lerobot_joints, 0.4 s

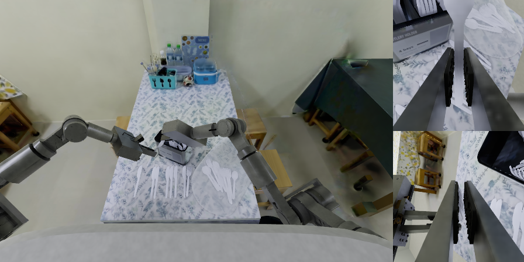R joints 139 -103 -114 -56 43 63 26, 567 140 235, 34 73 -60, 15 -67 -73, 5. L joints -115 -66 135 -103 -57 66 7, 520 192 192, 15 -66 -74, -81 -50 29, 9. Torso joints 359. Base. Head 0 49. Camera 61 2 868, 66 0 -76, 0 -100 0
{"right_j1.pos": 139.5, "right_j2.pos": -103.2, "right_j3.pos": -114.3, "right_j4.pos": -56.1, "right_j5.pos": 43.0, "right_j6.pos": 62.7, "right_j7.pos": 25.6, "right_grip.pos": 5, "left_j1.pos": -114.9, "left_j2.pos": -65.5, "left_j3.pos": 134.6, "left_j4.pos": -102.7, "left_j5.pos": -57.4, "left_j6.pos": 65.8, "left_j7.pos": 7.3, "left_grip.pos": 9, "t1.pos": 359.2, "forward.pos": 0.0, "left.pos": 0.0, "turn_left.pos": 0.0, "pan.pos": 0.0, "tilt.pos": 48.7}

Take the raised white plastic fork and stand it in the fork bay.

{"right_j1.pos": 140.1, "right_j2.pos": -103.2, "right_j3.pos": -114.6, "right_j4.pos": -56.4, "right_j5.pos": 42.8, "right_j6.pos": 63.0, "right_j7.pos": 25.1, "right_grip.pos": 2, "left_j1.pos": -115.1, "left_j2.pos": -64.9, "left_j3.pos": 134.3, "left_j4.pos": -103.7, "left_j5.pos": -57.9, "left_j6.pos": 66.0, "left_j7.pos": 6.9, "left_grip.pos": 25, "t1.pos": 359.2, "forward.pos": 0.0, "left.pos": 0.0, "turn_left.pos": 0.0, "pan.pos": 0.0, "tilt.pos": 48.6}
